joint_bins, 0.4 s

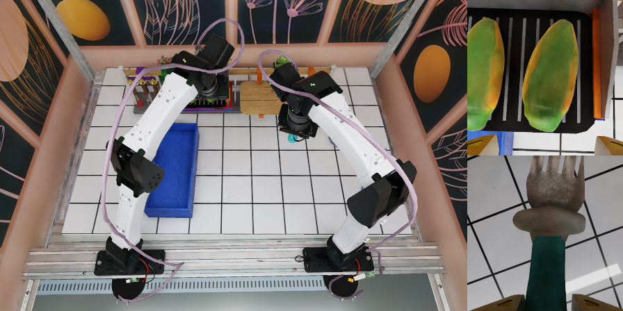R joints 30 96 104 -87 15 49, 306 -177 235, 28 -13 -95, -36 -93 3, 25. L joints -35 124 140 -77 -18 -31, 441 64 252, 55 0 -84, 1 -100 1, 48. Camera -164 1 945, 48 0 -88, -1 -100 0

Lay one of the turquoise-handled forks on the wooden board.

105 153 155 135 116 82 22 128 128 128 128 128 128 134
